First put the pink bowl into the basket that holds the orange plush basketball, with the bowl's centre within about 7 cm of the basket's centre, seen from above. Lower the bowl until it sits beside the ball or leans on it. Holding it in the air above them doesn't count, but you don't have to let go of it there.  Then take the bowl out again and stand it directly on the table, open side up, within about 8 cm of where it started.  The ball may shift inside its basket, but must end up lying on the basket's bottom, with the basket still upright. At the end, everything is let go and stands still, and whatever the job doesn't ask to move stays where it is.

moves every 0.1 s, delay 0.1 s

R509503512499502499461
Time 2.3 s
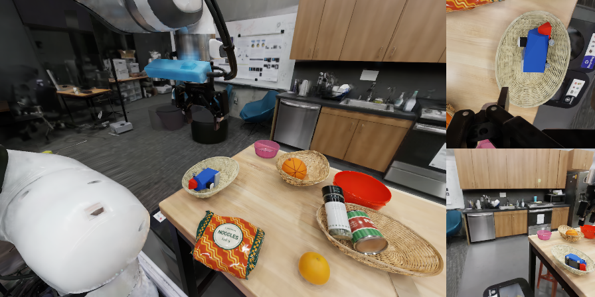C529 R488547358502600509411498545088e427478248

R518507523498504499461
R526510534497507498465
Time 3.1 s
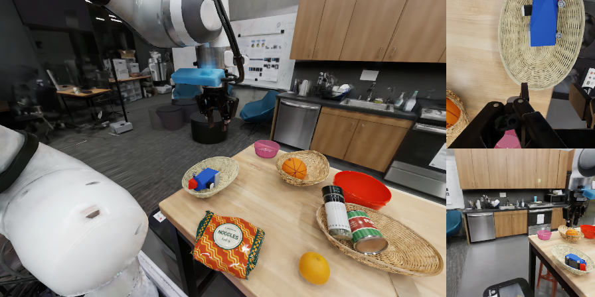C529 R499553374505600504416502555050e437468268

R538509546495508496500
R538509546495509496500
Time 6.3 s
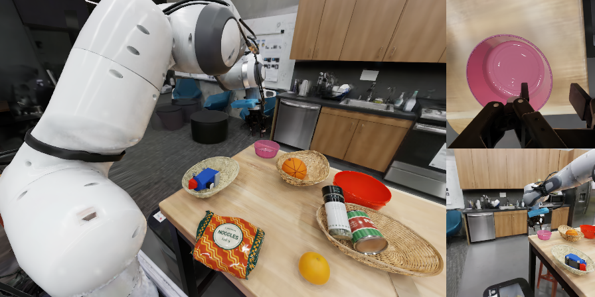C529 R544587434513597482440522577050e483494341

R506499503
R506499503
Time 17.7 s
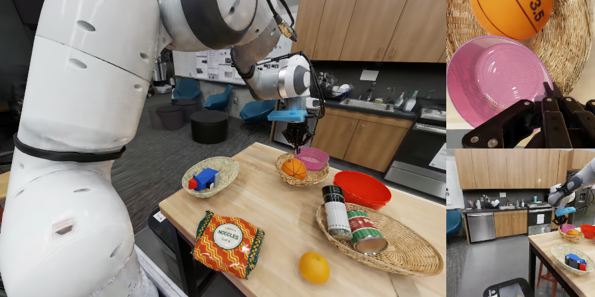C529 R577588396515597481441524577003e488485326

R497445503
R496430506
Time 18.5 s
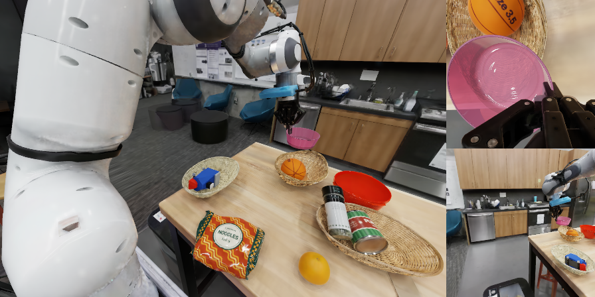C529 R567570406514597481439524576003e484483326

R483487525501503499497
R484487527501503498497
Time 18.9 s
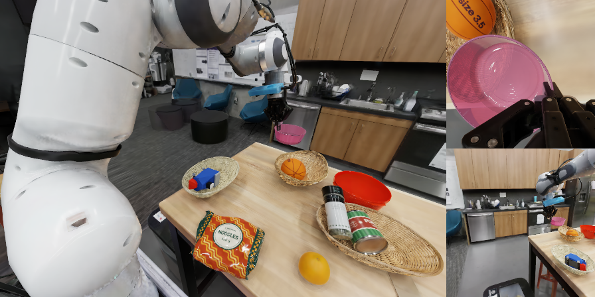C529 R559570415514597481439524576003e483485330

R485487527501503498497
R484490529501503498497
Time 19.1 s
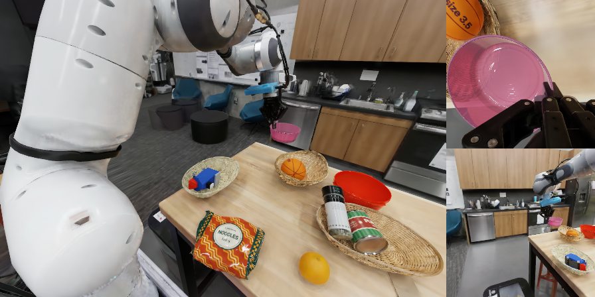C529 R555570419514597481439524576003e482486332

R483493530501503498497
R480495534501503498497
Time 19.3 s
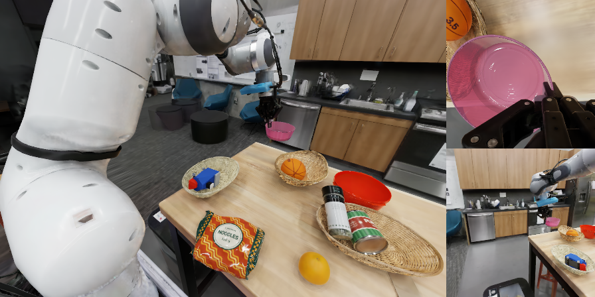C529 R551570423513597481439524576003e482487334

R483508530501503498497
R489520524501503497497
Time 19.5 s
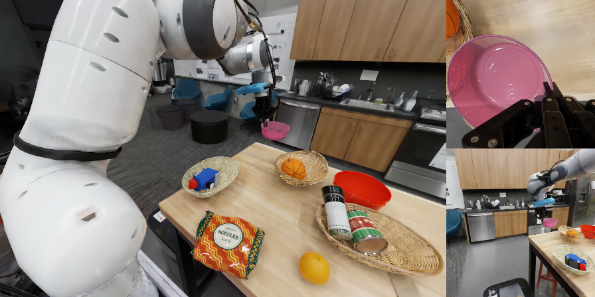C529 R547572427513597481439523576003e481489336

R495529518501502497497
R503534512501502497497
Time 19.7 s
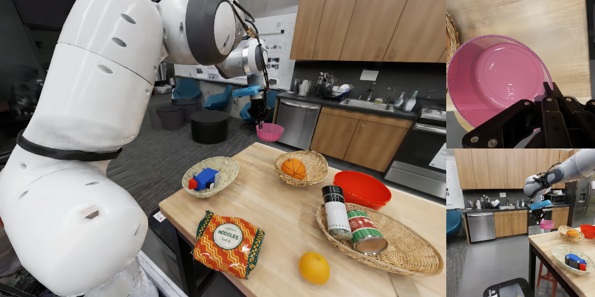C529 R544576430512597480439524576003e481491339

R508536509502502496497
R510531506503502496497
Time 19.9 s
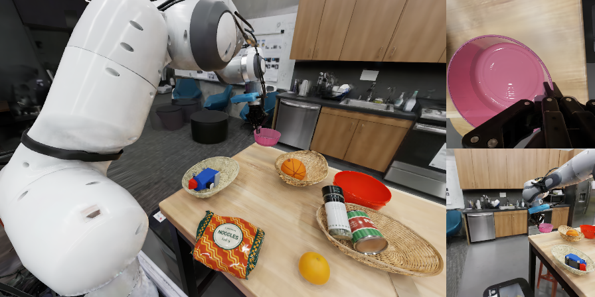C529 R542583432511597479439524576003e482494341

R510526504503502495497
R511520502503501495497
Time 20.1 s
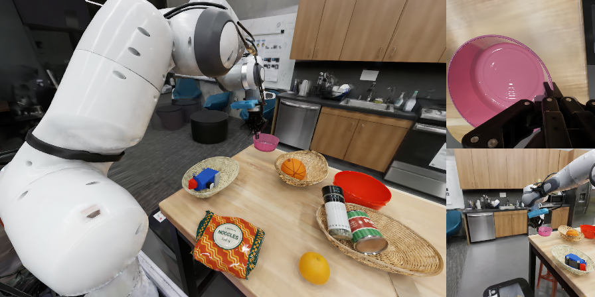C529 R542590433511597479439523576003e483496343

R511515501503501495497
R511513501502501494497
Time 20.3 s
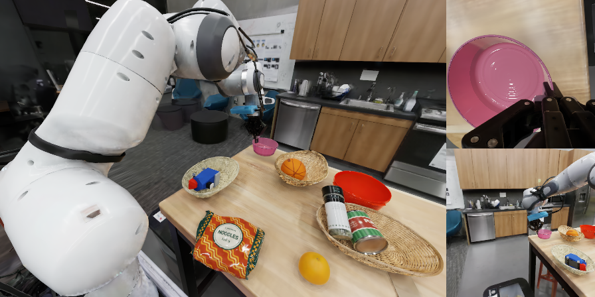C529 R542595433510597479439523576003e483497343

R512505501502501494537
R511499500502501494536
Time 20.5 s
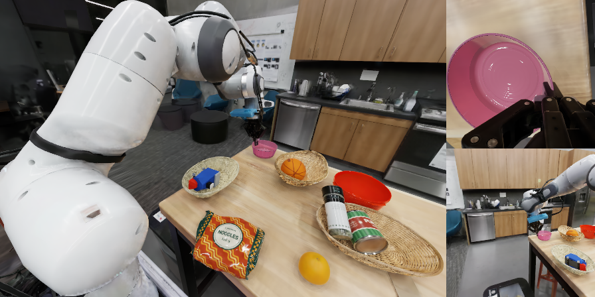C529 R542598433511597479439523576004e484498344

R512499500502501495534
R512494501502501494524
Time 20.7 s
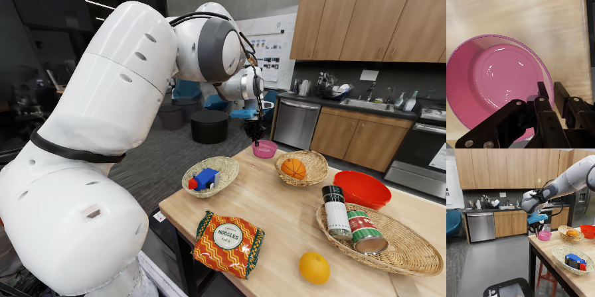C529 R542599433510597479440523576021e484498344

R512491501502501494514
R512489501503501494500
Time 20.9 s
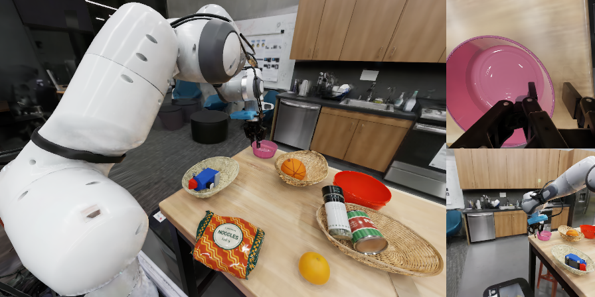C529 R542600433511597479440523576038e484499344

R510489500502501495500
R505490499501500497500
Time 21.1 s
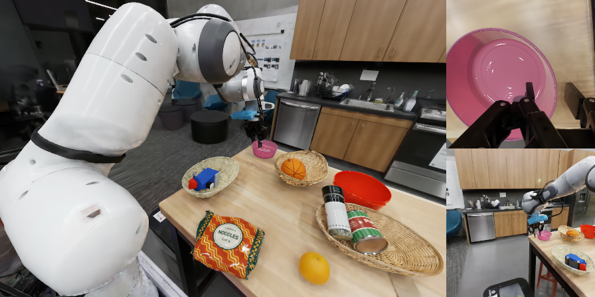C529 R544600434513597480441523577040e484499344

R501492497
R498496497
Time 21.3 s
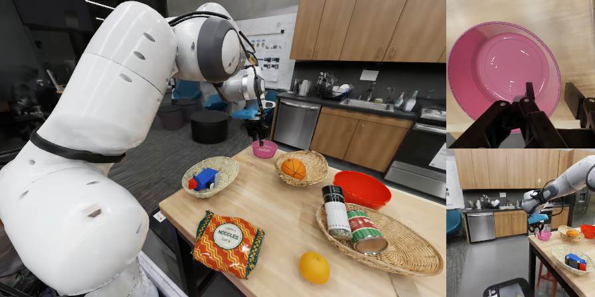C529 R545598434514597481441524577040e483498344

R498499497
R499501498
